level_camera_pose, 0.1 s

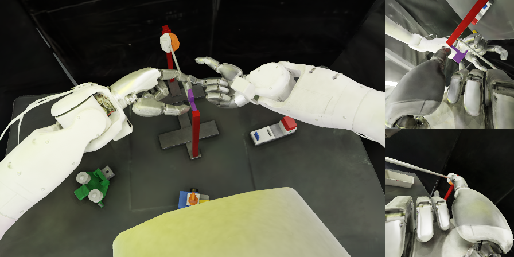R 7 554 426, -92 -26 29, 32 -93 17, 52, tips -55 -65 201, -52 -127 200, -27 -77 97, -7 -79 92, 11 -86 82. L -17 491 300, 84 55 -4, 8 -4 100, 37, tips -50 70 197, -50 118 196, -27 78 98, -5 80 93, 13 86 84. Camera 800, 0 91 42, 100 0 0
R502639357408474529532407517052t500500500i500500500m500500500r500500500l500500500 L496623325584555496508496600037t500500500i500500500m500500500r500500500l500500500

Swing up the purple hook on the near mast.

R502639357408474529532407517054 L496621324583556500509486599036
